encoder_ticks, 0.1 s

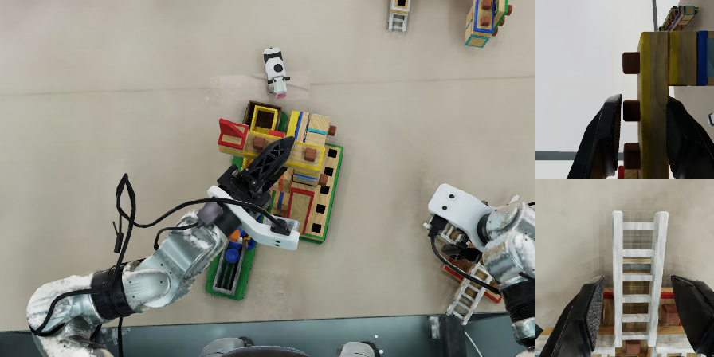R joints -34 -74 31 6 14 40 66, 265 -293 27, 15 19 -97, 82 -58 1, 54. L joints -60 50 -47 -36 28 34 -22, 330 -25 251, 71 -70 -2, -2 1 -100, 27. Camera 78 5 928, 31 -1 -95, -2 -100 0
1664,1203,2396,2116,2206,2508,2804,54,1366,2617,1514,1636,2363,2430,1792,27

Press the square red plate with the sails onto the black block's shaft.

1568,1238,2507,2111,2115,2614,2852,56,1370,2616,1512,1636,2362,2430,1792,0
